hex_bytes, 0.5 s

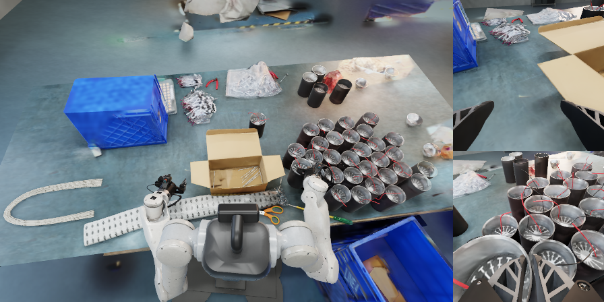R 416 1040 515, 28 60 74, 92 6 -39, 9. L -258 1120 498, 23 56 79, 96 2 -29, 82. Camera 1288, 0 86 51, 100 0 0

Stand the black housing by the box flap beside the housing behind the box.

DA15F3615A7EA0E8D7FFF800800800800800800000
